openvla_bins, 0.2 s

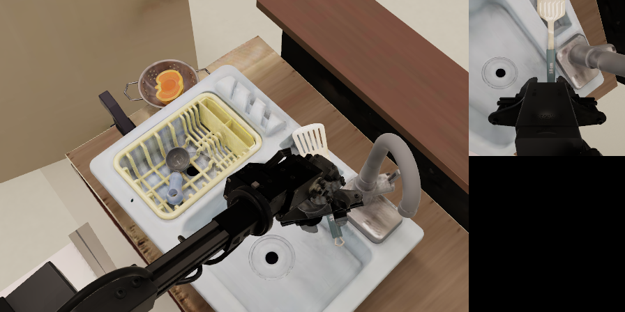R 113 79 666, 29 36 89, 94 -28 -20, 28. Camera 746, 0 -48 -88

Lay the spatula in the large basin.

131 129 127 131 131 127 129
